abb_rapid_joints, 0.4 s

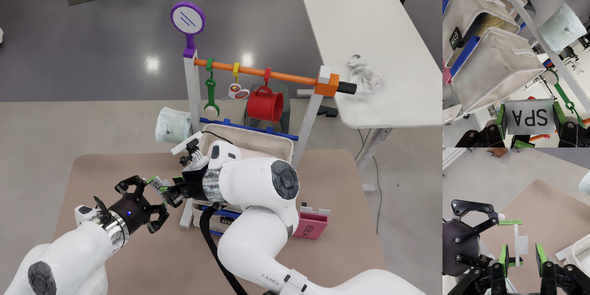R joints 36 -15 13 -107 21 138 -3, 379 110 487, 31 69 -66, 75 -60 -27, 42. L joints -24 -54 -10 -149 -12 156 -144, 385 143 459, 74 -44 -51, 66 61 43, 62. Camera 3 -10 1233, 55 0 -84, -1 -100 0
T_ROB_R: MoveAbsJ [35.7,-14.6,12.8,-106.7,21.3,137.9,-3.2], vmax, fine, tool0;
T_ROB_R: g_MoveTo 41.7;
T_ROB_L: MoveAbsJ [-23.9,-54.1,-10.0,-148.8,-12.4,156.4,-144.4], vmax, fine, tool0;
T_ROB_L: g_MoveTo 61.8;

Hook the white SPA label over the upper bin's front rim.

T_ROB_R: MoveAbsJ [35.6,-13.1,13.7,-106.4,19.9,139.9,-2.0], vmax, fine, tool0;
T_ROB_R: g_MoveTo 42.0;
T_ROB_L: g_MoveTo 21.6;
